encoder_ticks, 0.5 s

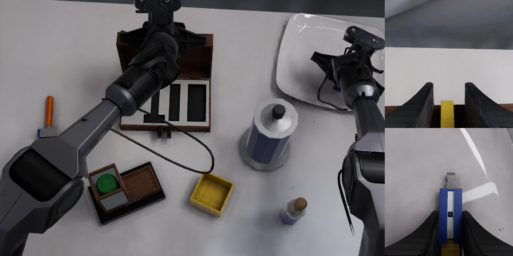R joints 0 139 -106 -20 38 41, 568 -341 22, 44 -23 -87, -47 -88 -1, 20. L joints -31 133 -114 41 40 -57, 567 64 162, 77 4 -63, 5 -100 -1, 30. Camera 8 -37 985, 38 3 -92, 8 -100 0
2052,3632,837,1824,2486,2513,20,1692,3556,747,2520,2508,1395,30

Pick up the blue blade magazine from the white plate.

2052,3632,837,1824,2486,2513,0,1689,3524,760,2508,2522,1407,32
